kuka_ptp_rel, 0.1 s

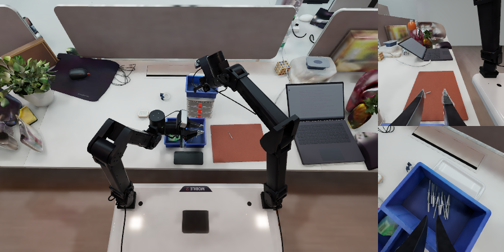R joints 33 116 119 -52 1 0, 458 -24 233, 53 33 -78, 53 -85 0, 13. L joints -29 99 34 62 62 4, 259 -6 173, 0 -100 -1, -100 0 2, 21. Camera -155 44 937, 49 0 -87, 0 -100 0

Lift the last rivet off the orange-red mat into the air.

R: PTP_REL {A1 -0.83, A2 -3.47, A3 -4.17, A4 -2.47, A5 -0.57, A6 -0.01}
R: GRIP(14.2)
L: GRIP(22.0)
